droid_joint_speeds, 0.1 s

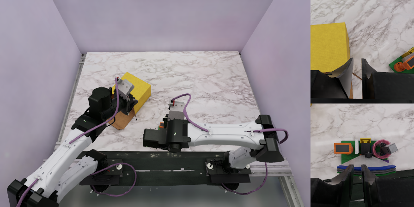R joints 83 93 79 -75 47 90, 137 -28 177, 72 -9 -69, -12 -99 0, 16. L joints -25 48 36 -8 16 5, 260 136 216, 70 -63 -34, -67 -74 2, 15. Camera -107 49 848, 48 -1 -88, -1 -100 0

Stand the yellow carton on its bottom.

[0.00, 0.00, 0.00, 0.01, 0.00, 0.00, 0.80, -0.13, -0.06, -0.04, 0.00, -0.37, -0.16, 0.80]
